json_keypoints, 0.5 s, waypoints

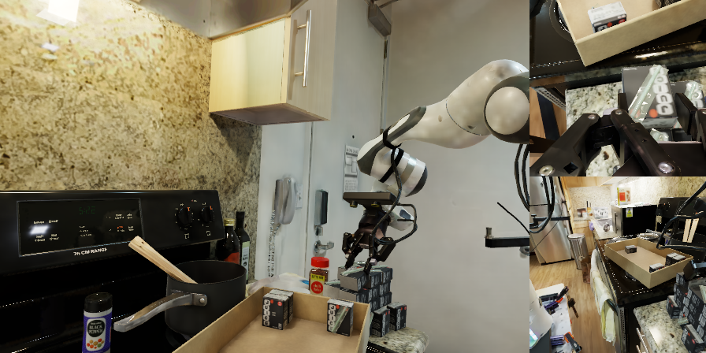R 486 -297 107, 16 64 -76, 94 -32 -7, 48. Camera 330 532 325, 46 -89 0, -89 -46 5
{"arm": {"points": [467.0, -373.0, 197.9, 454.0, -285.8, 109.7, 518.2, -307.7, 104.8]}}

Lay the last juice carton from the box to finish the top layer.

{"arm": {"points": [466.1, -372.5, 198.8, 445.6, -282.2, 111.9, 524.3, -308.9, 105.6]}}
